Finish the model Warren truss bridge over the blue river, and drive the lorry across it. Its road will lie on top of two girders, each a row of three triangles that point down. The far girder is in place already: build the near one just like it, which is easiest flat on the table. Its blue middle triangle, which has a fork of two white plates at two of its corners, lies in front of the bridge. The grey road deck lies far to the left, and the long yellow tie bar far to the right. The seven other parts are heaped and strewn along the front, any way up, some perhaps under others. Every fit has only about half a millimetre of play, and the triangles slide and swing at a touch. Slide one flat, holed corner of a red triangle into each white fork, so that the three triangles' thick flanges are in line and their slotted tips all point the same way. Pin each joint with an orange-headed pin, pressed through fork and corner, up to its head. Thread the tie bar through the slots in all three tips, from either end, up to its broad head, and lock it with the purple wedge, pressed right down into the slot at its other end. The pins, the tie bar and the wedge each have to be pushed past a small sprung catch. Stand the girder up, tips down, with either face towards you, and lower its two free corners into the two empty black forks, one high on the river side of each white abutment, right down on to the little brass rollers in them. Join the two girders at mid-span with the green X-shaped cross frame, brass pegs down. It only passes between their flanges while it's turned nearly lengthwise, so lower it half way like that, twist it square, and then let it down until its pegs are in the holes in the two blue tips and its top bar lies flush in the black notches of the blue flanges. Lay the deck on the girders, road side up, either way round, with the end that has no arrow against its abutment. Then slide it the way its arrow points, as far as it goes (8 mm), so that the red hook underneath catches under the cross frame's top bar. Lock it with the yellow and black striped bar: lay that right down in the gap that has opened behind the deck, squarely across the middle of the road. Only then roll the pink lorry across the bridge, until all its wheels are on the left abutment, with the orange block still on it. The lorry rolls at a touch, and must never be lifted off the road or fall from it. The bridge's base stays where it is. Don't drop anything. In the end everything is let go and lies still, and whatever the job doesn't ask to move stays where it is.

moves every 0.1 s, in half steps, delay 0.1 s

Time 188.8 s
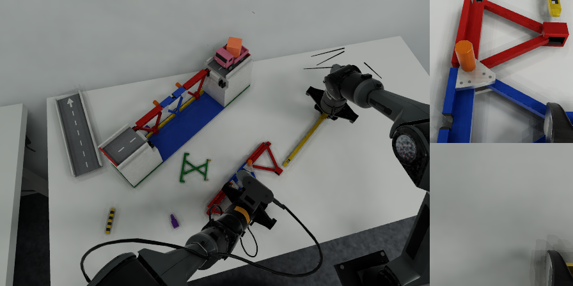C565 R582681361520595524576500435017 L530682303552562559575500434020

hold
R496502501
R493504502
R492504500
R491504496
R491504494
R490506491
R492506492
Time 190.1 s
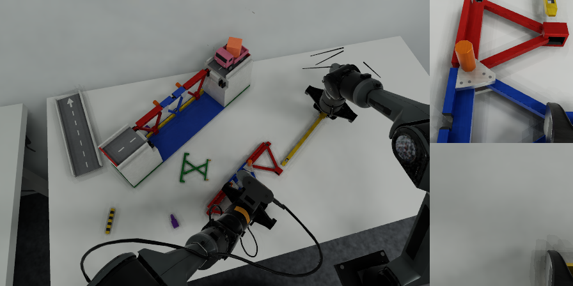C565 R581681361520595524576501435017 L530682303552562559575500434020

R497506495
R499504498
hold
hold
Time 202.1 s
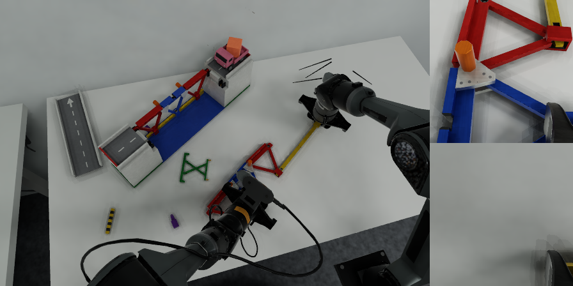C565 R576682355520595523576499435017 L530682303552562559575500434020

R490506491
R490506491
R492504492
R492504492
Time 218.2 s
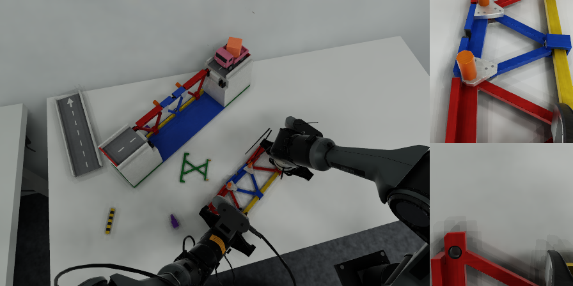C565 R548682322521595524575500434017 L517681289552561560576500435011

R495502495
R495502497
R495502497
R495502497
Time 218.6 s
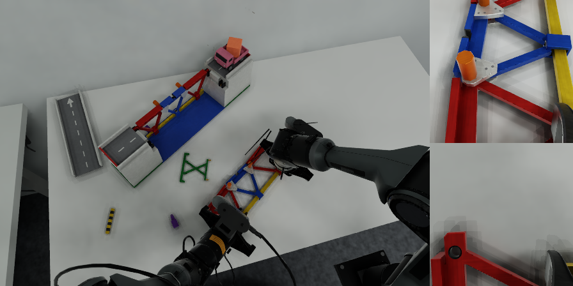C565 R548682322521595524575500434017 L517681289552561560576500435011

R497502497
R496502499
hold
hold
hold
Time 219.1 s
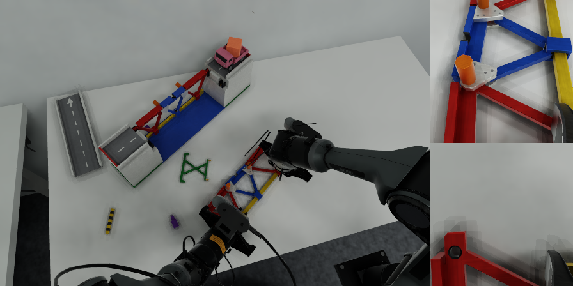C565 R547682321521595524575500434017 L517681289552561560576500435011

R507500506
R507500506
R507500506
R507500506
R507500506
R503500503
R503500503
R503500503 L500488500
R503500503 L500476498
R503500503 L508470508
L517462523502502499500
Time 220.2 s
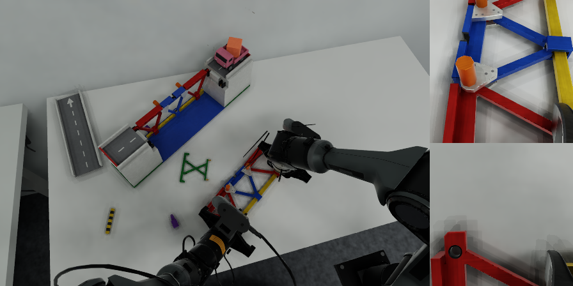C565 R546682321520595524576500435017 L516681288551563559576499435011

L530464538505504497523
L541464549508506494523
L548464557510506492511
L546468555510506492500
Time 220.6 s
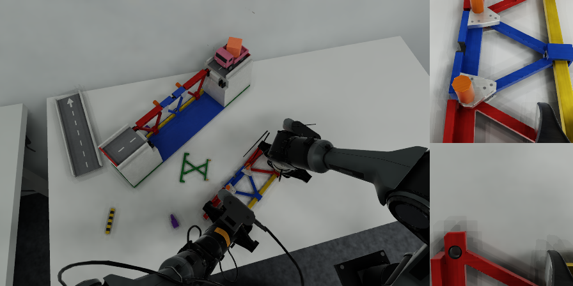C565 R546682321520595524576500435017 L520681292551566555574499433033

L538470544510504492500
L534474539511504490500
L530476536511502490500
L529476534511502490500
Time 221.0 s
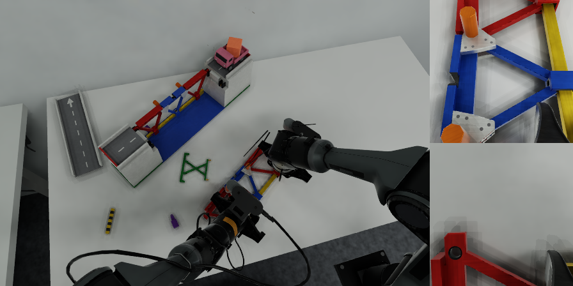C565 R547682321520595524576500435017 L523682296552567554572499431033

L523478530511502490500
L520478526511500490500
L517480523511500490500
L519480525513500491500
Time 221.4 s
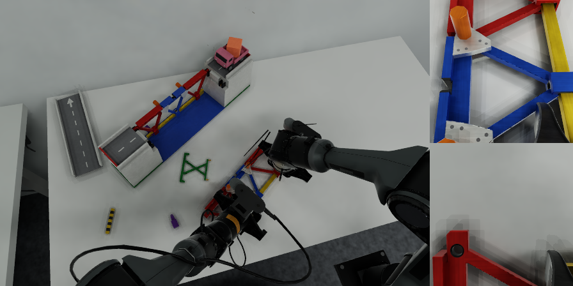C565 R547682321520595524575501434017 L524684297552567553571500430033

L520480528513498489500
L520474528513498489500
R497500497 L517474525511498490500
R497500497 L515474522511498490500
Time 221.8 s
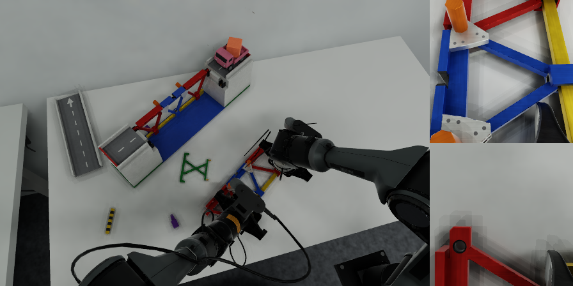C565 R547682322520595524575501434017 L525685297553566553571500430033

R497500497 L515474522511498490500
L515474522511498490500
L515474522511498490500
L514476520508500492500
R497500497 L512476517508500494500
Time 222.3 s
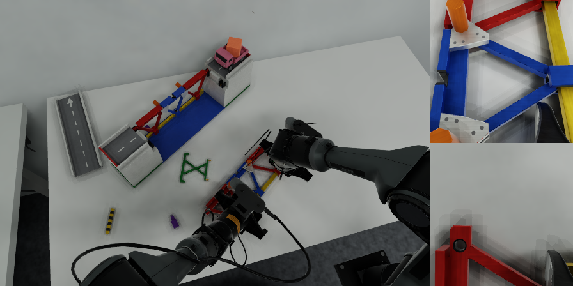C565 R547682322520595524575501433017 L525685298553565554572499430033

R497500497 L512476517508500494500
R497500497 L512476517508500494500
R497500497 L510478517508500494500
R497500495 L511478515508500494500
R497500495 L511478515508500494500
R497500497 L509478515508500494500
R499500498 L509478515508500494500
L509478515508500494500
L511478515508500494500
L509478515508500494500
L509478515508500494500
L511478515508500494500
L509478515508500494500
L508482510508500494500
L505486503506500493500
L504488501506500493500
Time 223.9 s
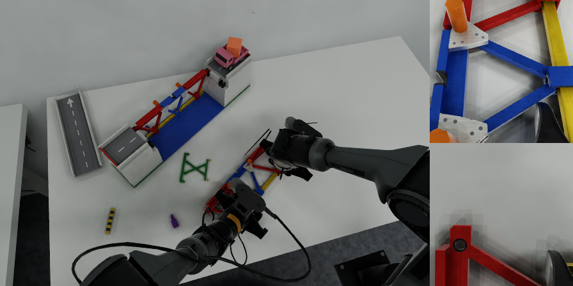C565 R547682322521595524575501434017 L525685298553565554572499430033

L501492496505500495500
L498490493505500495500
L496490491505500497500
L494486490
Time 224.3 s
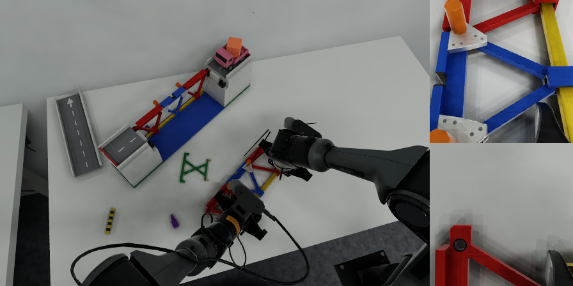C565 R547682322520595525576501435017 L525685297554563555572500430033

L492484490
R504500501 L492470492
R505500503 L494458492
R507500504 L497446495
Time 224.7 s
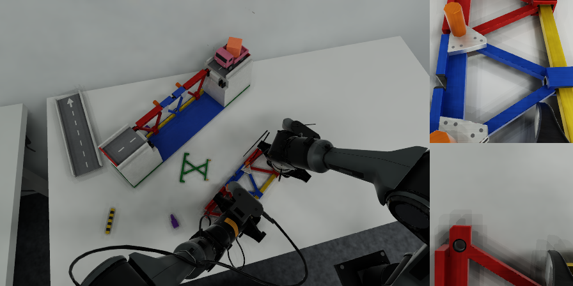C565 R546682321520595524576500435017 L525683297555563556572500430033

R509500506 L496450493
R509500504 L492454490
R507500504 L492454490
R505500503 L486444482
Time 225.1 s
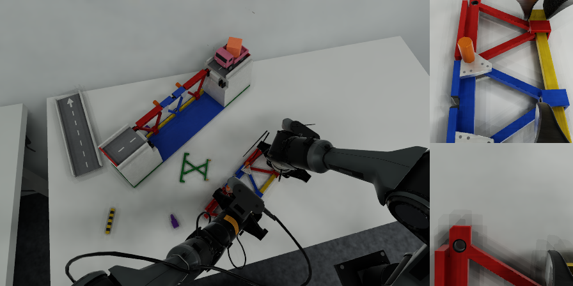C565 R546682321520595524577500436017 L524676297555562557572500431033

R505500503 L481436477
R503500503 L471436466
R503500503 L462444456
R503500503 L450464442
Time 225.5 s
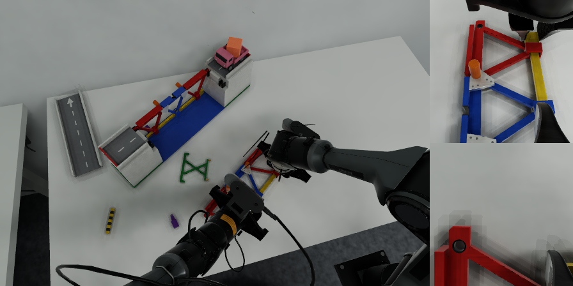C565 R546682321520595524576500435017 L522665295555560558572500431033

R503500503 L440480434
R503500503 L438496433
L445502439
L455502448
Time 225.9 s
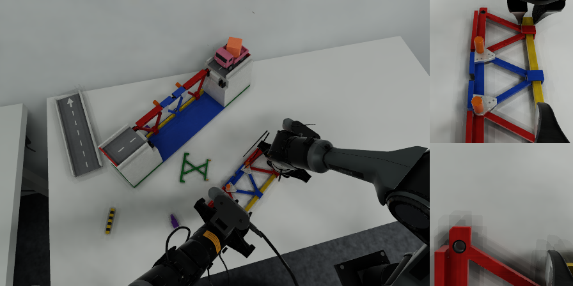C565 R546682321520595524576501435017 L513662285554562557572500431033

L471498466
L478496472
L480494474
L478496472
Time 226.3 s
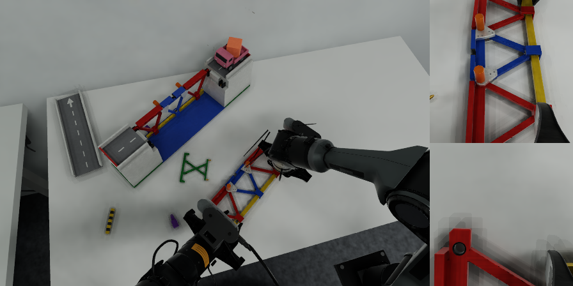C565 R546682321520595524576501434017 L509663281554562556572500431033

L480496474
L481496477
L483496477
L483498477
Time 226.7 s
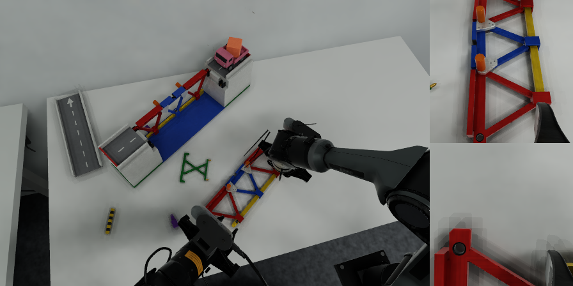C565 R546682321520595524575501434017 L507663278554562556572500431033

L484498480
L488496483
L491496487
L494496490
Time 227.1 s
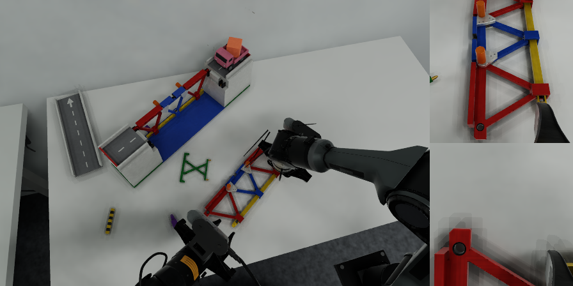C565 R546682321520595524575501434017 L505663277554562557572500431033

L494498490
L494498490
L494498490
L496498493
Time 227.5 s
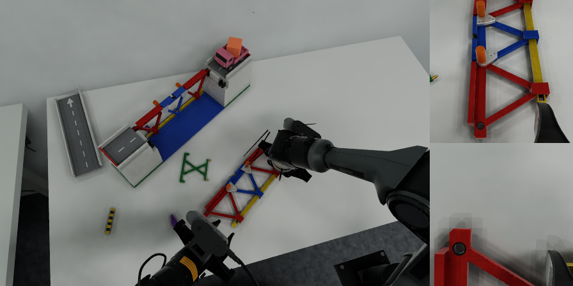C565 R546682321520595524576501434017 L505663276554562557572500431033

L497498495
hold
hold
hold
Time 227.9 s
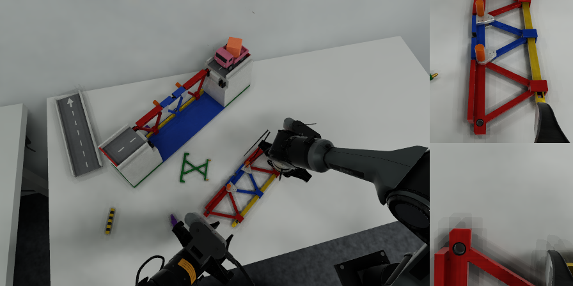C565 R546682321520595524576501434017 L504662276555562556572500430033

hold
R497500497
R495500495
R496500493
R494500492
R492500490
R491500487
R494500490
R496500491
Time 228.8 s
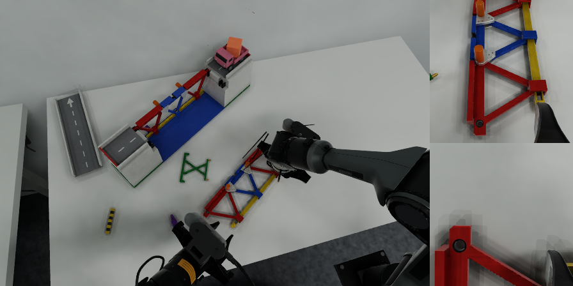C565 R546682321520595524575501434017 L504662275555562556572500430033

R496500493
R496500493
R496500493
R496500493
R496500493
R497500495
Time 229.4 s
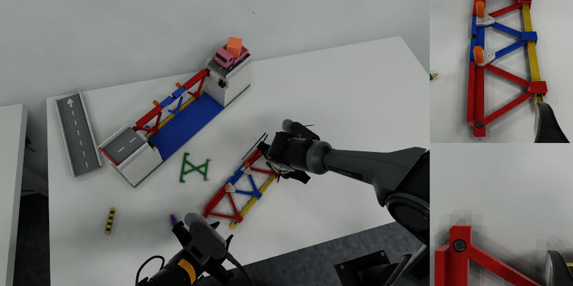C565 R546682320520595524575501434017 L504662275555562557572500430033

hold
hold
hold
R500498500500500500516 L475496517498490501500
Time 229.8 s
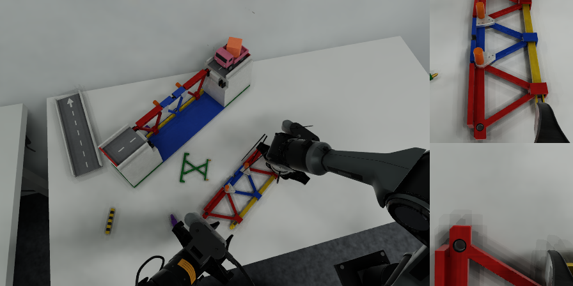C565 R545682320520595524575501434017 L504662275555562557572500430033

R500498500500500500516 L450492535497480503500
R500498502500500500510 L433490545497472505500
R501496506 L451494533497480505500
R501496506 L447494530497480505500
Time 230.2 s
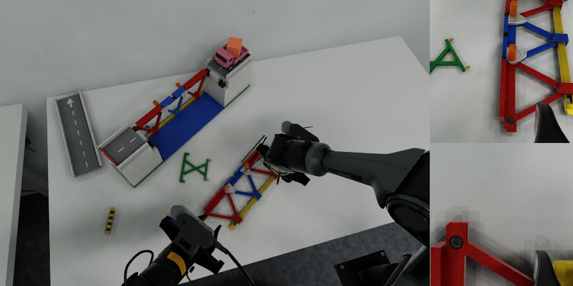C565 R545682319521595524576500434032 L497661281548562562579500439033

R501496506 L438492534495476505500
R499496506 L426490540494472507500
R499496506 L448492528495480505500
R502484509 L445494522493480504500
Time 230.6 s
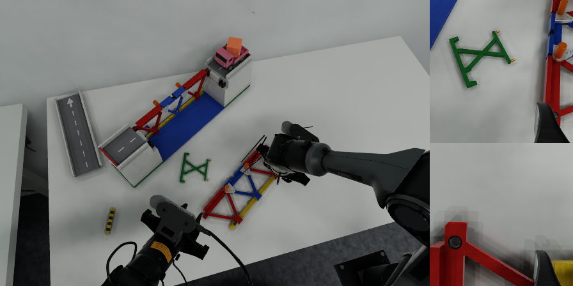C565 R545682319521595524576500435032 L486660286537564567586502450033

R505474512 L433494521493476504500
R509466513 L420492524493470504500
R508474510 L446494518493480502500
R508472510 L446494511493480502500
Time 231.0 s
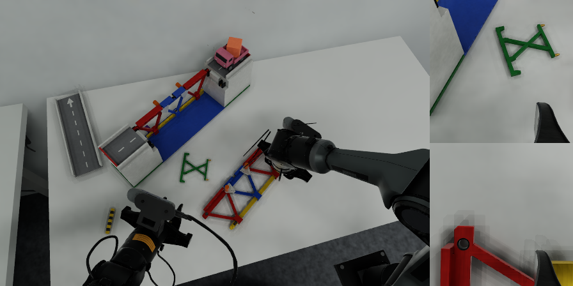C565 R546679321521595524576500435032 L475659290526567569593503462033

R510468511 L434494510491476502500
R510464511 L420494509491472504500
R508452510500498500500 L417494504489470503500
R506440510 L416494498487470503500
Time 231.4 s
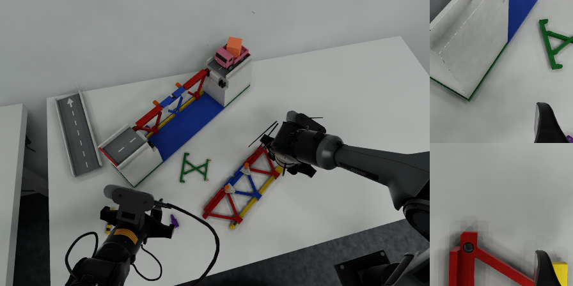C565 R547673322521595524576500435032 L461658291514570570598503478033

R506436508500496498500 L418494496487470501500
R504452509501486494500 L418496488487470501500
R503472513500476492500 L417496484487470501500
R501484515500472490500 L422496481487472501500
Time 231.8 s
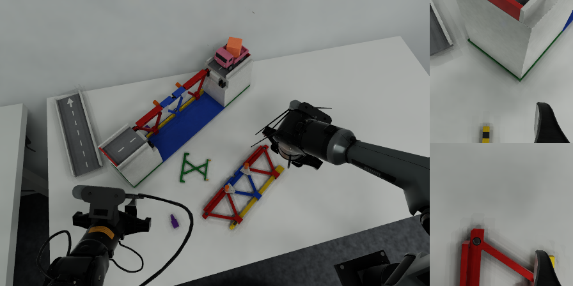C565 R547665323521595525579499439032 L449657290502574568600503494033

R500490518501468488500 L424496473486470499500
R499494520501466488500 L426496467484470498500
R498496518501468488500 L434498467484472496500
R498500518501468488500 L436498459484472496500
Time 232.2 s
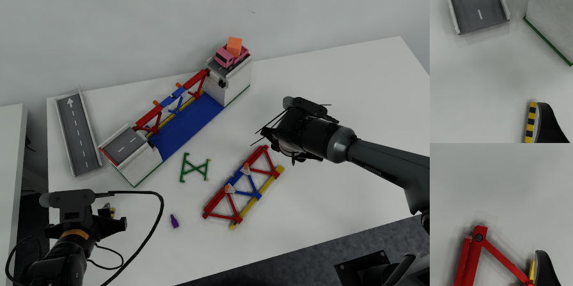C565 R547663326521594528589493455032 L434657285489579561599504514033

R497502520501466486500 L435498453485470494500
R496502517501468488500 L447498456485474494500
R491502518501466488500 L453498449483472492500
R487502519501464488500 L453498441482470489500
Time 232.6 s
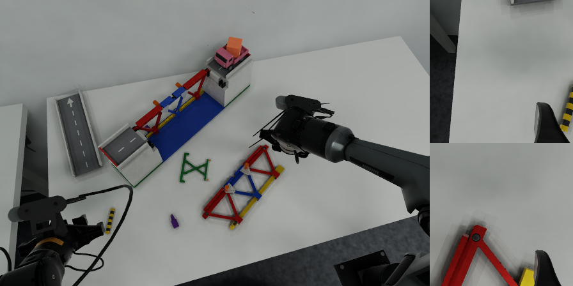C565 R548663327523593530594487468032 L424656278481583553596503528033

R487502518500468490500 L462498447486474490500
R486502517501466488500 L470500439483476486500
R483502518501462488500 L478500431482474483500
R484504517500468490500 L488500441483480486500
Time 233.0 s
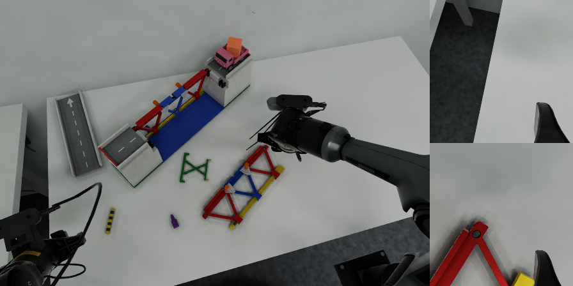C565 R547663329524591533597479487032 L416656266478588541589502545033

R481504518501464488500 L498498467490490489500
R479502518501460486500 L503498488496496493500
R475502517502454484500 L504496499
R475502519500452484500 L506496501
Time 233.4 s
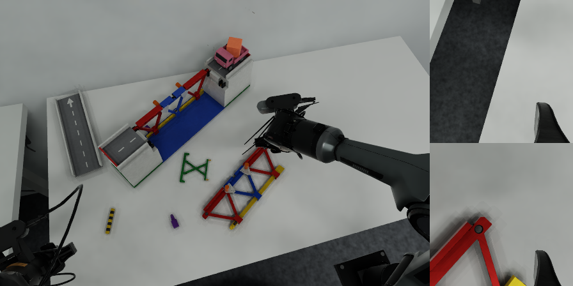C565 R546664330525590535596472504032 L415657262478591536587501550033

R471502518500452484500 L506496501
R469502517500450484500 L506498501
R468502515500450484500 L504498501
R466504514500452484500
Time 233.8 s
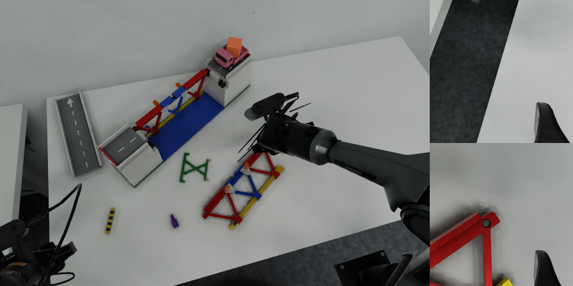C565 R543664332524589539589463528032 L416656262479591536587500550033

R464504512500452482500
R464504512502452482500
R463502509502452482500
R461502509500452484500
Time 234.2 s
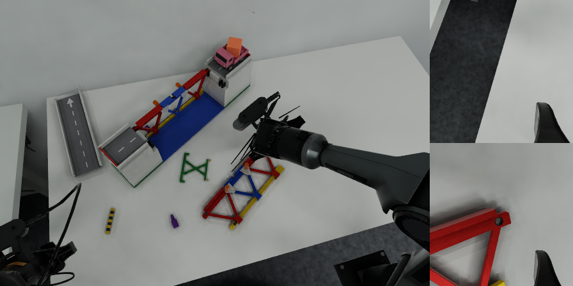C565 R538664332524587544572454552032 L416656262480591536587500550033

R459504506500452484500
R457504506500452484500
R456504504500452482500
R454504501500450482500
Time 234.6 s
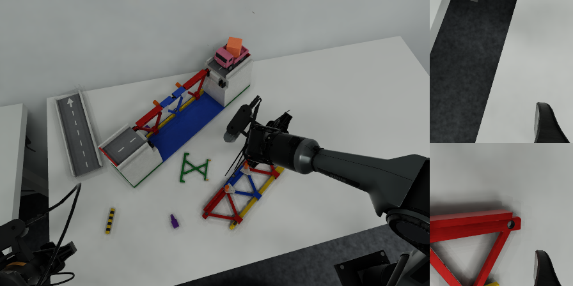C565 R534665332522586547554449567032 L416656262480591536587500550033

R454504501500452482500
R453504499500452482500
R451504496502452482500
R451504496502452482500
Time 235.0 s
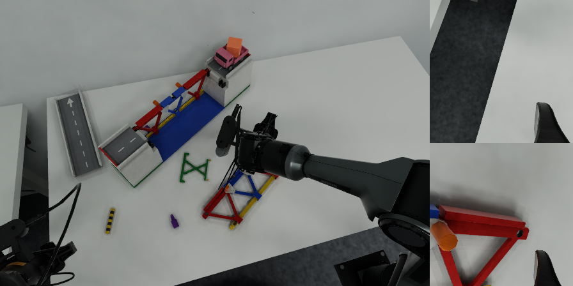C565 R529665331520584551529446579032 L416656262480591536587500550033

R450504494502452482500
R450504492500452482500
R449504490502452482500
R448504487502452482500
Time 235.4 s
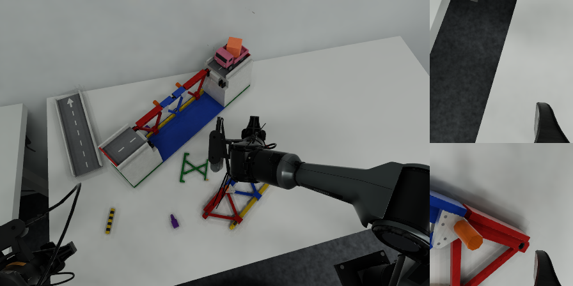C565 R523666329516582555502444583032 L416656262480591536587500550033

R446504485502452482500
R446504485502452482500
R445504482503452480500
R445506480503452480500
